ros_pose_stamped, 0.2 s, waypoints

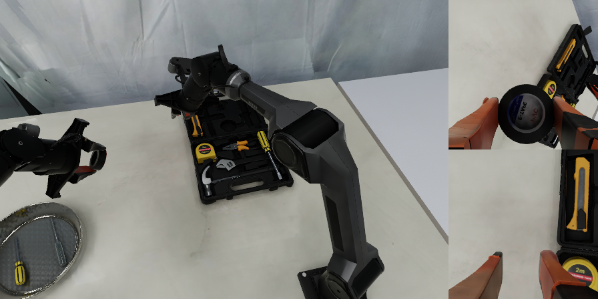R 476 -28 169, 37 32 -87, 10 -95 -31, 32. L 334 176 209, 50 -42 -76, 54 -53 65, 50. Camera -92 -15 717, 60 -15 -78, -21 -98 2
right_pose: {position: {x: 0.4763, y: -0.0277, z: 0.1687}, orientation: {x: -0.967, y: -0.020, z: -0.194, w: 0.163}}
right_gripper: {position: 0.0320}
left_pose: {position: {x: 0.3337, y: 0.1764, z: 0.2093}, orientation: {x: 0.862, y: 0.368, z: 0.157, w: 0.313}}
left_gripper: {position: 0.0498}

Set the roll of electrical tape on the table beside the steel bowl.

right_pose: {position: {x: 0.5137, y: -0.0499, z: 0.1299}, orientation: {x: -0.974, y: -0.027, z: -0.206, w: 0.089}}
left_pose: {position: {x: 0.3585, y: 0.2133, z: 0.1891}, orientation: {x: 0.892, y: 0.325, z: 0.200, w: 0.243}}
left_gripper: {position: 0.0075}
